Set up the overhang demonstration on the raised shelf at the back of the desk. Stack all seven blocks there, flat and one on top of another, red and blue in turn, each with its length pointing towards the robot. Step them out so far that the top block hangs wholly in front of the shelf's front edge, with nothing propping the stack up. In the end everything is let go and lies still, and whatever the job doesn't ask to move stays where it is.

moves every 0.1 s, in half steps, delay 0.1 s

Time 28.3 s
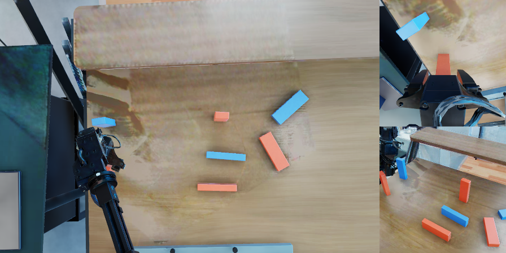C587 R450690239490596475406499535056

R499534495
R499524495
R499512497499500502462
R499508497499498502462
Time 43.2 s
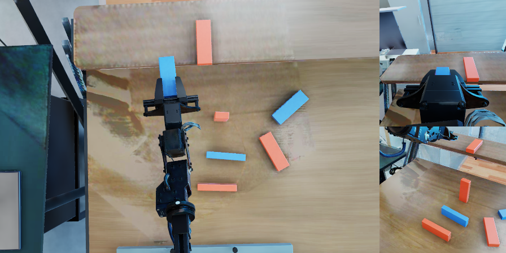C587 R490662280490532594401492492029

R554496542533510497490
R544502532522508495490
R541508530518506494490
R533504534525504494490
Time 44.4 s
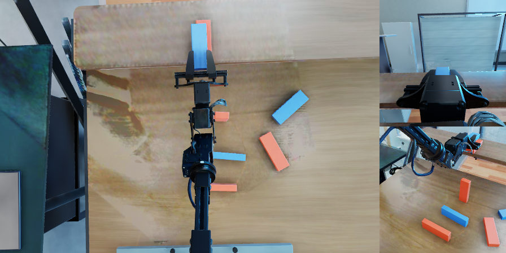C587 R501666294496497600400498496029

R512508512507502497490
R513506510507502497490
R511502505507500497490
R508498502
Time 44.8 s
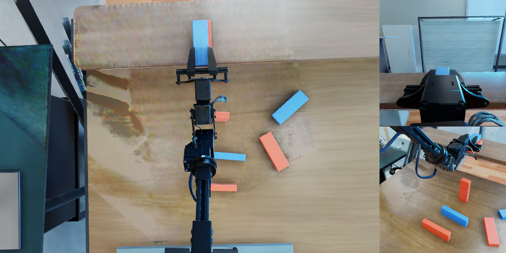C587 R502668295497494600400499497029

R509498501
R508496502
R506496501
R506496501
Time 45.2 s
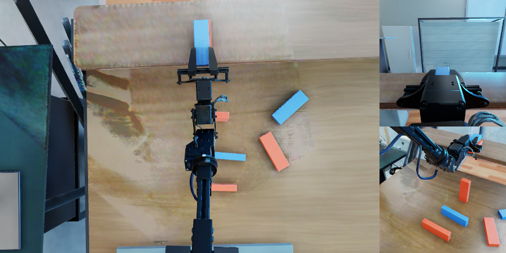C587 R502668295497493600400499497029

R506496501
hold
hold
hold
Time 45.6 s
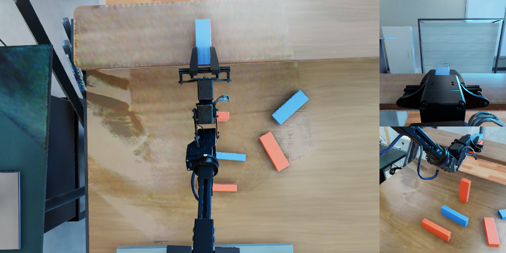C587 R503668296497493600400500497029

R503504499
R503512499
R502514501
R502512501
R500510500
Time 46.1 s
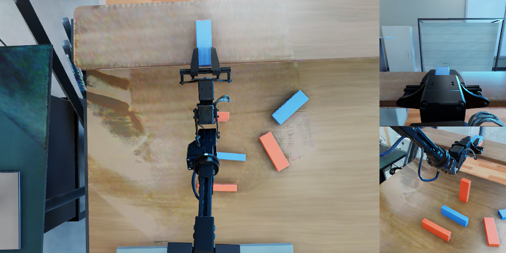C587 R503670296497493600400500497029

R503506499
R501504498
hold
hold
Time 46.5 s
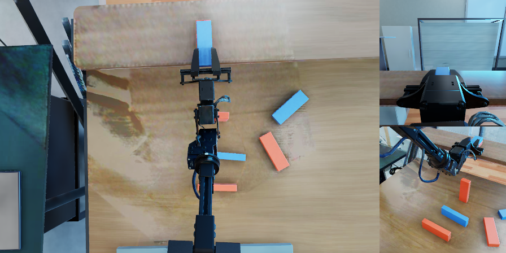C587 R503670296497493600400500497029

hold
R500500500498502499528
R500502500498500499528
R500500500500500500520
hold
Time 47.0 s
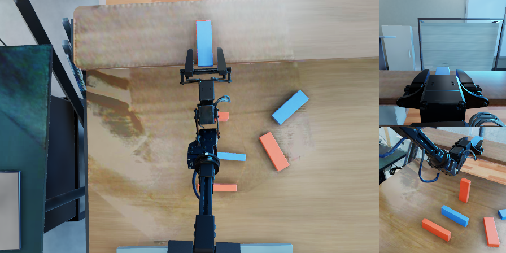C587 R503670296497493600400501497055

R502484485497500501500
R505468473495500501500
R523468455488496500500
R539488444482492496500
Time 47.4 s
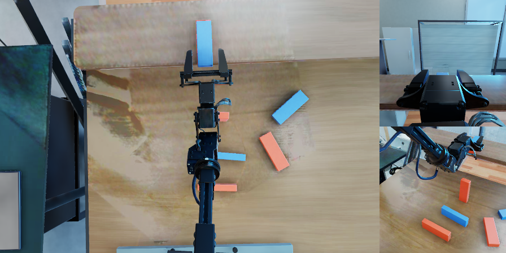C587 R505665290493496600400502493055

R552500438478492494500
R553508441477492495500
R551516444480492495500
R552524445480492495500
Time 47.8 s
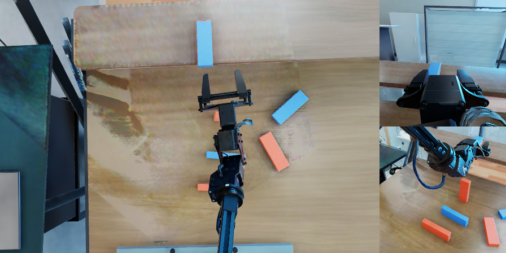C587 R513666280487510599401505486055

R535514463485496498500
R536516464486494496500
R536524452483488494500
R551528444480490497500
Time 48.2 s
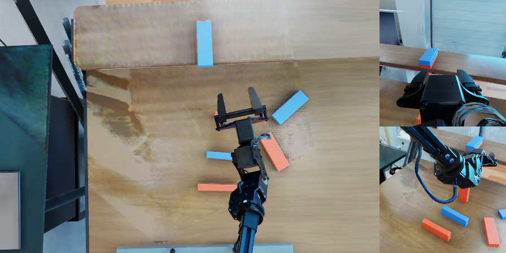C587 R520671272480523595403507478055

R537514466489496498500
R530518469489496498500
R533530462482490496500
R546538451479490496500
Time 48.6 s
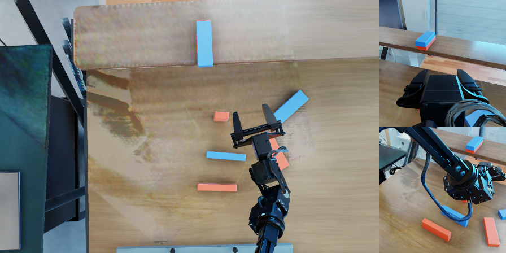C587 R527676264475534591404507471055

R535524470488496497500
R534524471488496497500
R537534462482490496500
R550542453479490496500
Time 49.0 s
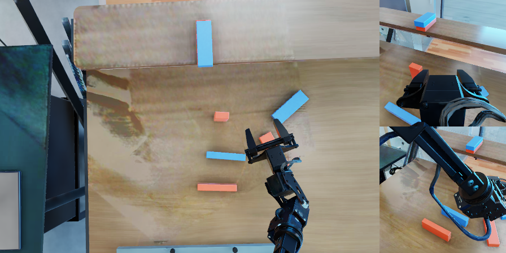C587 R534682256471546584407506464055

R534526471488496497500
R529528476488496497500
R529540468483492497500
R533544466483492497500
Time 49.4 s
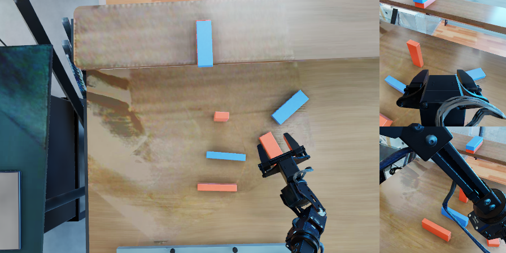C587 R540689249468556577409505458055

R528534473486494496500
R516518486491496499500
R511518493494498499500
R510522495494498499500
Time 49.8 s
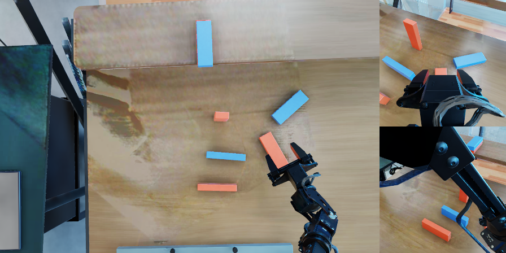C587 R544693246467561572411504455055

R509526494494498499500
R509520494
R506518494496498500500
R506518494494498499500
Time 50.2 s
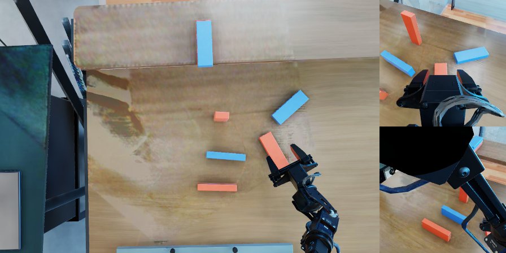C587 R545697245465564569411502454055

R508516495
R509518494495500497500
R508514495
R505506499
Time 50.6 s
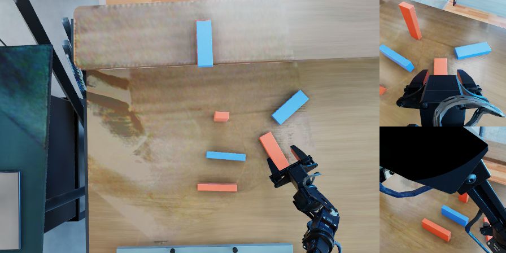C587 R546700244465566567412502453055

R503504499
R504504498
R504504498
hold
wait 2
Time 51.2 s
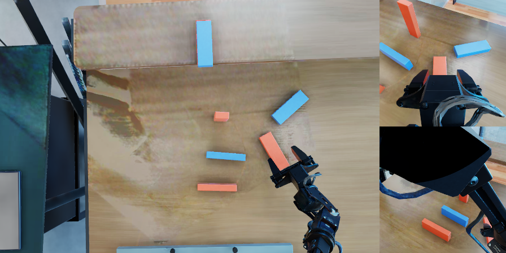C587 R546700244466566567412502453055

hold
R498520499
R497542498501500503500
R495538497
R497522498498500503500
R500508500499500502463
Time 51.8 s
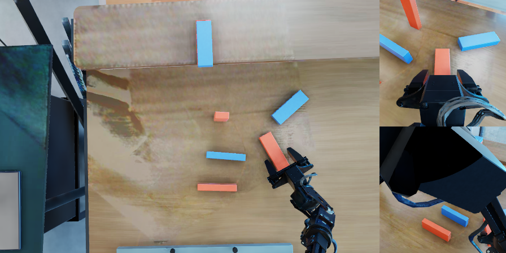C587 R546707243464567565413500451055

R499504502500500500463
R499500502502500501475
R497498501500500500490
R497500501500500500490
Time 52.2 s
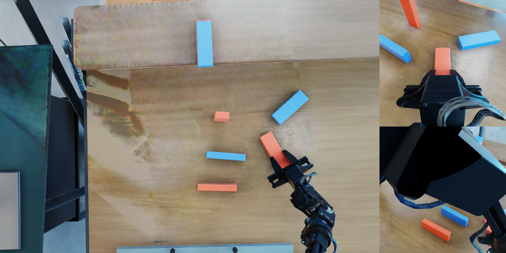C587 R546707243464567565413500451029

R499498502502500501490
R492480502503504495490
R486462503506510490490
R477438519510516480490
R467428531511518474490
R452422548515516472490
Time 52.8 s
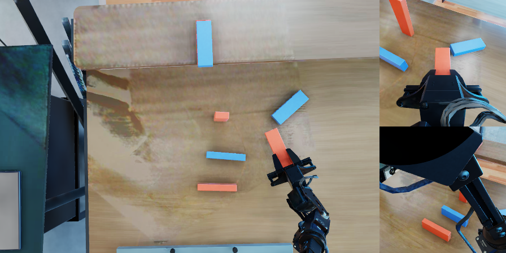C587 R545697246482566573408515464029

R445422555515516472490
R440422564515514476490
R438418570515512479490
R436422571513512487490
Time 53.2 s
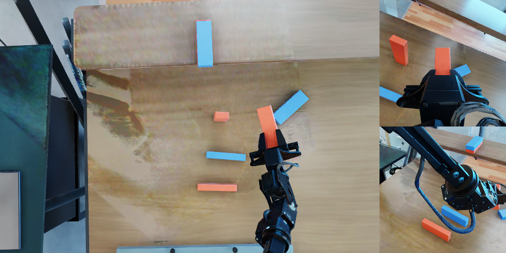C587 R535684257505561579408533480029

R428426571511512493490
R435436568509510501490
R438452558503508507490
R446458554502510508490
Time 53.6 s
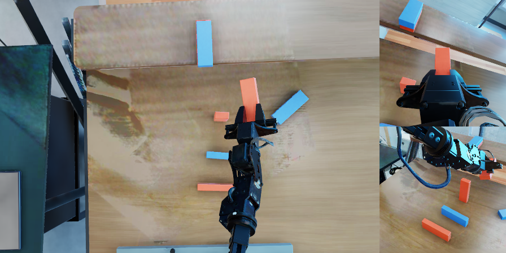C587 R524673270514558580407536490029

R446460554503508514490
R444462553501506517490
R446464554498504518490
R464476536500500512490
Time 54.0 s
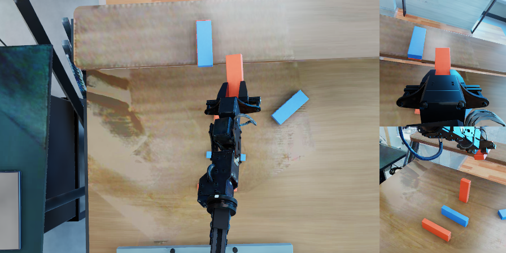C587 R515665280514560579403525498029

R465482535501498514490
R462488535497500520490
R459482540498498518490
R464486532499498513490
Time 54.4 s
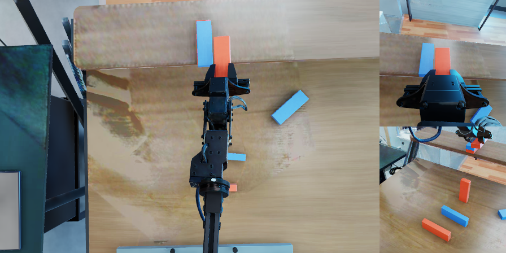C587 R509662286507562578401514498029

R474490524499498509490
R482500517496498510490
R486508515496500510490
R487512513496500507490
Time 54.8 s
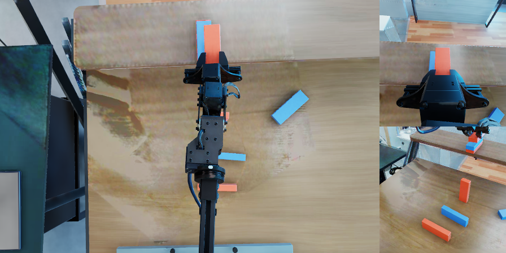C587 R507662290503564577400508497029

R488510512496500507490
R487506511498498508490
R488506512498498508490
R488508512496500507490
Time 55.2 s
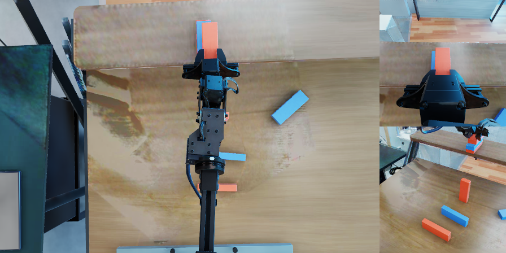C587 R505665292500567575400503497029

R490506508
R492500505
R493496503
R495494501
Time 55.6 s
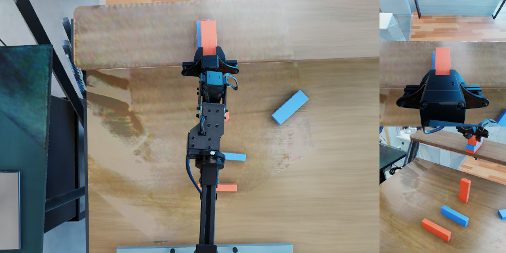C587 R505666293499568574400502497029

R493498500
R493498500
R493498500
R497498501
hold
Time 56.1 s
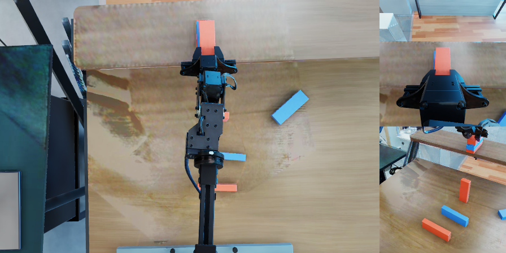C587 R505666293499568573400502497029

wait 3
R498504499
R497512498501498503490
R497516498
R498514499
R501512498
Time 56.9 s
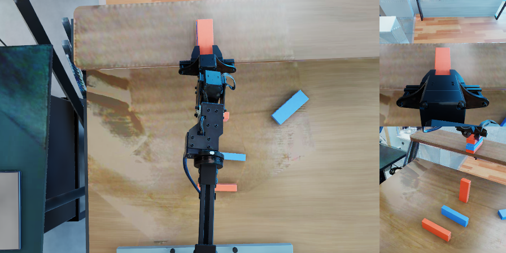C587 R504666294497567575400499497029

R499512497500500500490
R498510499
R498508499
R501506498
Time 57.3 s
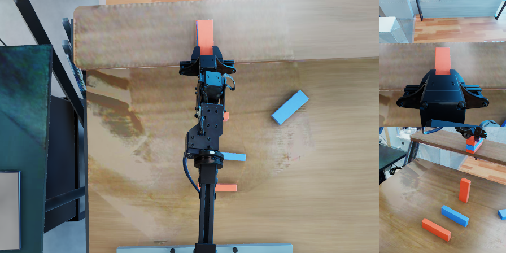C587 R504667294497566575400499497029

R501506498
R498506499
R498504499
hold
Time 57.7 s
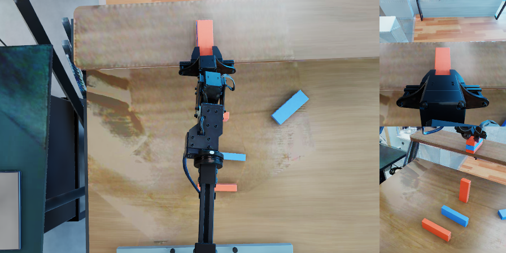C587 R504667294497566575400499497029

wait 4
R503504499
R500506500498498499490
R500506500
hold
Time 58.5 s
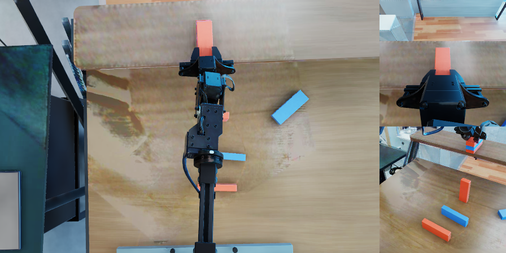C587 R504668294497567574400500496029

hold
hold
R500500500500500500528
R501500498499500502528
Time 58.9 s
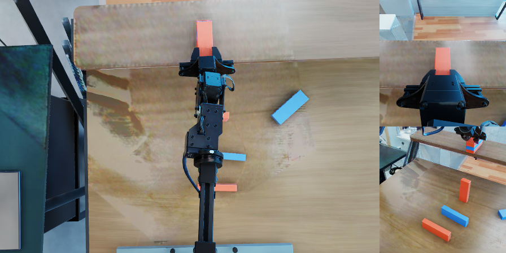C587 R504668294497567574400500496036

R501498498499502502520
hold
R506478487
R507458476
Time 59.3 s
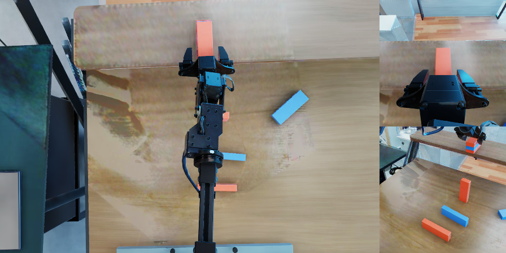C587 R503668293496567574400499496055

R520462456495510501500
R532472440490518501500
R533486445490518501500
R541500452488520504500
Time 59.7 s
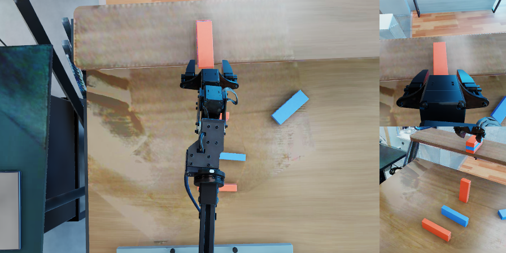C587 R507662283502571570400497506055

R548514448484524507500
R546514455486520503500
R547520461486522503500
R550530460482524506500
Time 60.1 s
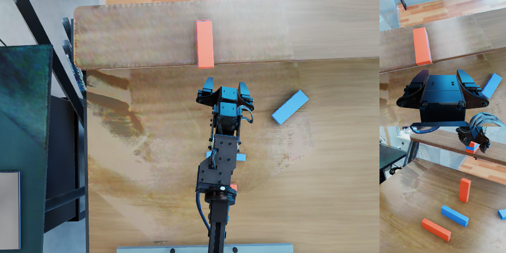C587 R514665276508577563402494519055

R545532464484520504500
R548532468486522503500
R550542468482526506500
R546536472485522505500
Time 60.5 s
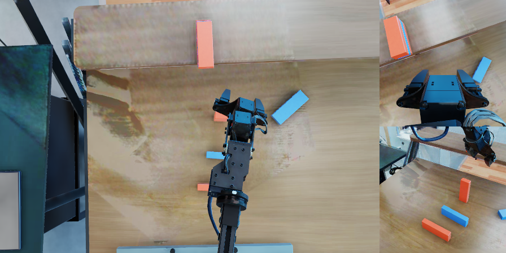C587 R523671270513583554406493534055

R553540479485522505500
R559542480484526504500
R552536485486522503500
R547538489486522503500
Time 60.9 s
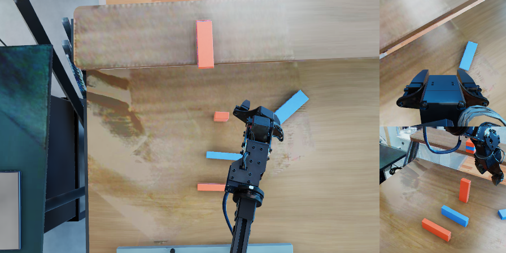C587 R533681265518590540413494550055

R550544491485526505500
R546544490485522505500
R543546496485520505500
R537542504488520504500
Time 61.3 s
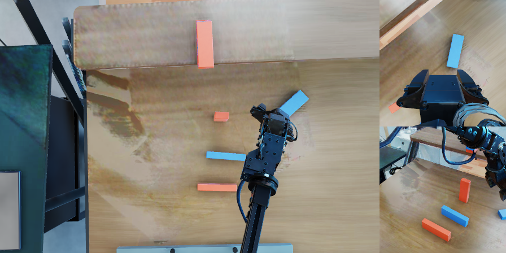C587 R540689265519594529422496562055

R534544502488520504500
R526532500490514501500
R521524501493510500500
R516522505495510501500
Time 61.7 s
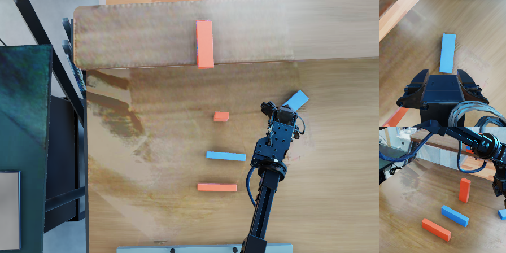C587 R544696266519596522427499569055

R514522504495510501500
R513518501496508500500
R511514502497506501500
R511512502497506501500
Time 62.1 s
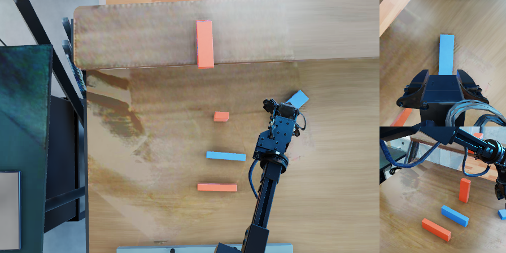C587 R545699267519596520430499571055

R511514502497508501500
R512514500497508501500
R510510499
R508504498
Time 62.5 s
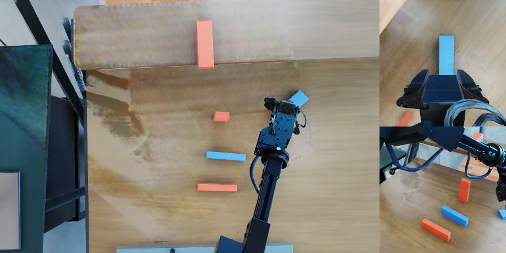C587 R546701267519597518432499573055

R507500497
R507500497
R507498497
R507500497
R504498498
hold
